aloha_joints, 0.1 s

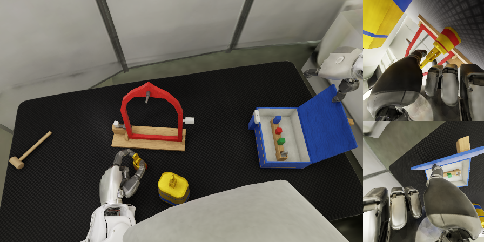R joints 148 -33 -107 86 -84 -19 10, 493 -487 212, 11 -41 -91, -97 -25 0, 92, tips -58 -43 201, -57 -149 201, -20 -77 99, -1 -80 93, 17 -86 82. L joints 12 -46 40 101 -94 -43 -13, 442 128 73, 58 -72 -38, 78 62 2, 27, tips -45 78 197, -44 114 197, -21 76 101, -1 78 95, 16 83 83. Camera 176 45 780, 46 -11 -88, -23 -97 0
[0.212, -0.796, 0.692, 1.755, -1.633, -0.746, -0.233, 0.29, -0.045, 0.078, 0.197, -0.044, 0.114, 0.197, -0.021, 0.076, 0.101, -0.001, 0.078, 0.095, 0.016, 0.083, 0.083, 2.590, -0.568, -1.865, 1.509, -1.468, -0.334, 0.168, 0.96, -0.058, -0.043, 0.201, -0.057, -0.149, 0.201, -0.020, -0.077, 0.099, -0.001, -0.080, 0.093, 0.017, -0.086, 0.082]

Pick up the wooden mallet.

[0.190, -0.828, 0.704, 1.784, -1.620, -0.750, -0.226, 0.32, -0.045, 0.079, 0.196, -0.043, 0.113, 0.196, -0.021, 0.076, 0.101, -0.001, 0.078, 0.095, 0.016, 0.083, 0.083, 2.590, -0.568, -1.865, 1.509, -1.468, -0.334, 0.168, 0.99, -0.058, -0.043, 0.201, -0.057, -0.149, 0.201, -0.020, -0.077, 0.099, -0.001, -0.080, 0.093, 0.017, -0.086, 0.082]
